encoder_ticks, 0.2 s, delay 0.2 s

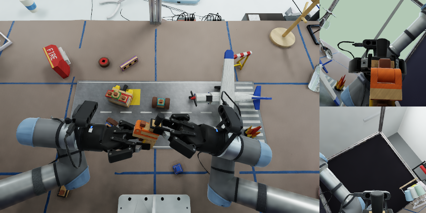R joints 17 -61 78 42 86 44, 322 -20 293, 21 94 28, 84 -3 -54, 32. L joints -23 -119 -80 -207 -111 -49, 290 15 239, -8 -99 -6, -83 3 56, 32. Camera 226 -18 691, 35 -1 -94, -1 -100 1
2242,1356,2934,2526,3022,2548,32,1783,697,1138,-309,787,1493,32

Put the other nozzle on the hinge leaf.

2241,1344,2938,2535,3021,2546,49,1783,695,1137,-309,789,1493,0
